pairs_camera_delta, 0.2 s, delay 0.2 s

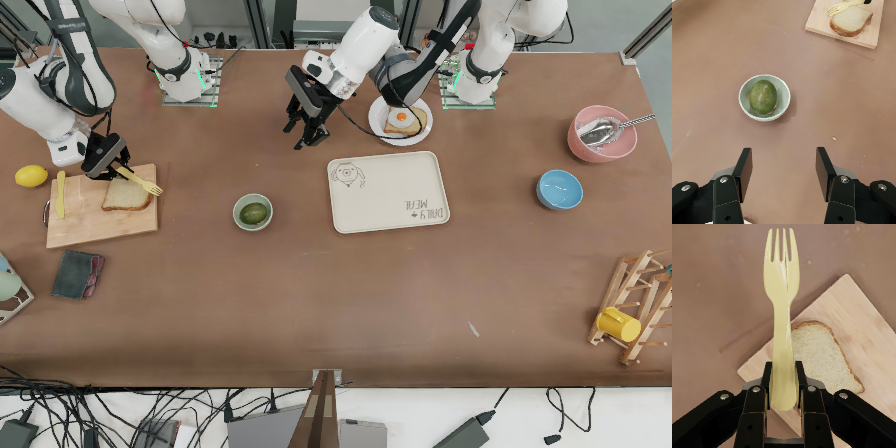R -619 -150 997, 14 37 92, -51 82 -25, 23. L -112 -224 881, -61 52 60, -50 -84 23, 56. Camera 1035, 1 -33 -95

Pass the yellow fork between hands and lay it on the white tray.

R: position x=+66 y=-5 z=-25 rotation rx=-2.0 ry=-5.4 rz=-15.5 grip=-23 | L: position x=-48 y=-6 z=+13 rotation rx=-3.0 ry=-1.7 rz=+4.5 grip=-1
